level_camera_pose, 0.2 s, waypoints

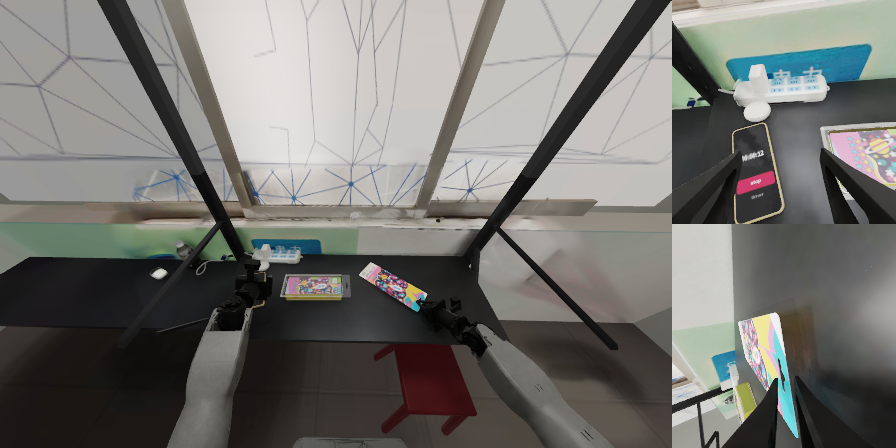R 331 720 368, -43 50 75, 24 86 -44, 14. L -281 605 410, -4 49 87, 99 12 -2, 70. Base. Camera 746, 0 64 77, 100 0 0
R583680342457550575524586456014 L430651352496549587599512498070 B500500500

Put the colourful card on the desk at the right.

R585681340458554573527584453017 L430651352496549587599511498070
